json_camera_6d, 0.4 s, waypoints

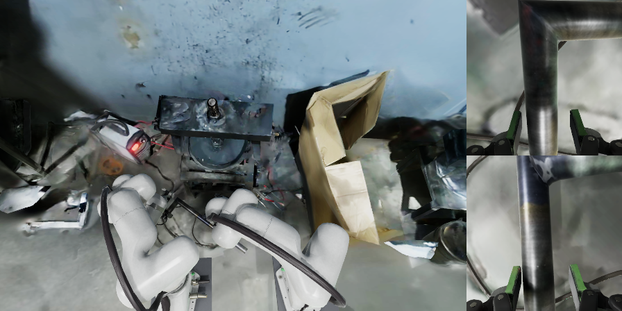R -73 451 1626, -45 37 82, 57 -58 58, 56. L -404 357 1672, 26 46 85, 79 41 -46, 56. Camera 1668, 1 -48 -88
{"right": {"position": [-0.073, 0.451, 1.626], "rotation": [-0.688, -0.724, -0.048, 0.572, -0.583, 0.577], "gripper": 0.056}, "left": {"position": [-0.404, 0.357, 1.672], "rotation": [0.556, -0.791, 0.256, 0.790, 0.406, -0.459], "gripper": 0.056}}

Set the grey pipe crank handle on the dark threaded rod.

{"right": {"position": [-0.076, 0.456, 1.624], "rotation": [-0.688, -0.724, -0.047, 0.573, -0.582, 0.577], "gripper": 0.007}, "left": {"position": [-0.404, 0.358, 1.674], "rotation": [0.556, -0.791, 0.256, 0.790, 0.406, -0.460], "gripper": 0.007}}
